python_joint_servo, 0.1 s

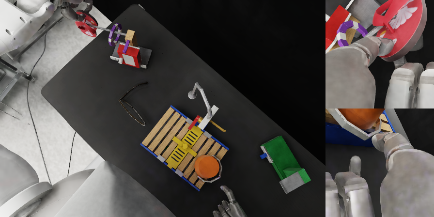R joints 36 -72 17 100 10 -6 -18, 341 -202 74, 34 93 -11, 8 9 99, 31, tips -42 -80 196, -40 -118 196, -19 -80 96, 0 -82 92, 20 -87 81. L joints 45 -82 45 71 -107 24 12, 449 580 212, 2 -8 -100, 90 43 -2, 2, tips -36 95 188, -36 102 189, -17 78 100, 1 80 93, 21 83 84. Camera 261 25 998, 15 14 -98, 68 -73 0
right.servo_j([0.629, -1.265, 0.297, 1.747, 0.176, -0.101, -0.320])
right.gripper.move(0.031)
right.move_thumb(-0.042, -0.080, 0.196)
right.move_index(-0.040, -0.118, 0.196)
right.move_middle(-0.019, -0.080, 0.096)
right.move_ring(0.000, -0.082, 0.092)
right.move_little(0.020, -0.087, 0.081)
left.servo_j([0.781, -1.438, 0.792, 1.231, -1.868, 0.415, 0.217])
left.gripper.move(0.002)
left.move_thumb(-0.036, 0.095, 0.188)
left.move_index(-0.036, 0.102, 0.189)
left.move_middle(-0.017, 0.078, 0.100)
left.move_ring(0.001, 0.080, 0.093)
left.move_little(0.021, 0.083, 0.084)

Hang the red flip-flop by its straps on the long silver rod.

right.gripper.move(0.030)
right.move_thumb(-0.043, -0.080, 0.196)
right.move_index(-0.040, -0.119, 0.196)
left.servo_j([0.786, -1.427, 0.794, 1.248, -1.864, 0.427, 0.193])
left.gripper.move(0.000)
